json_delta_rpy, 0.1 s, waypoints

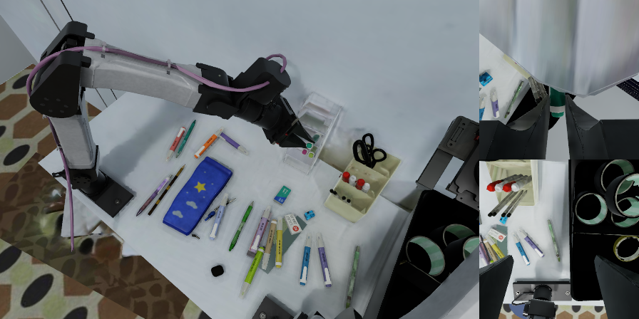R 281 -354 318, 49 -1 -87, 1 -100 1, 87. L 343 -103 170, 52 -58 -63, 58 -30 75, 15. Camera -36 -187 717, 40 28 -87, 58 -82 0

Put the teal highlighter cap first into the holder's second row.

{"right": {"position": {"x": 0.1, "y": 0.0, "z": 0.1}}, "left": {"position": {"x": -1.0, "y": -2.7, "z": 1.6}, "rotation": {"roll": -0.4, "pitch": -0.2, "yaw": -1.0}, "grip": 0.00}}
